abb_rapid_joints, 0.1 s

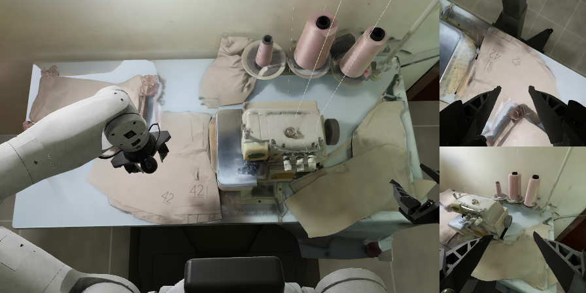R joints -131 -63 167 -128 15 49 83, 256 -407 280, 74 31 -59, 37 -93 -3, 82. L joints 155 37 -139 -111 -13 -13 -67, 325 183 148, -15 -9 -98, -49 87 0, 59. Camera 110 14 1064, 27 -1 -96, -2 -100 0
T_ROB_R: MoveAbsJ [-130.6,-62.7,166.6,-127.7,14.9,49.0,82.7], vmax, fine, tool0;
T_ROB_R: g_MoveTo 82.2;
T_ROB_L: MoveAbsJ [154.6,36.6,-138.8,-111.1,-13.1,-13.3,-67.1], vmax, fine, tool0;
T_ROB_L: g_MoveTo 58.5;

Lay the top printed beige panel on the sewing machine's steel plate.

T_ROB_L: MoveAbsJ [157.3,42.1,-139.1,-117.4,-3.7,-14.6,-63.1], vmax, fine, tool0;
T_ROB_L: g_MoveTo 53.6;
